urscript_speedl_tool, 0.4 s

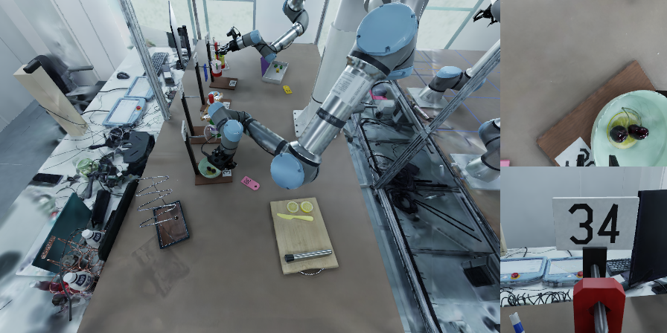R -218 753 1564, -90 42 13, 15 0 99, 17. L -125 884 649, -24 96 12, -82 -27 50, 25. Camera 996, 2 80 59, 100 -2 0

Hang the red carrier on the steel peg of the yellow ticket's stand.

speedl(in_tool([0.005, 0.001, 0.009, 0.00, 0.00, 0.00]), a=5) # right
rq_move(253) # right
speedl(in_tool([0.000, 0.000, 0.000, 0.00, 0.00, 0.00]), a=5) # left
rq_move(179) # left
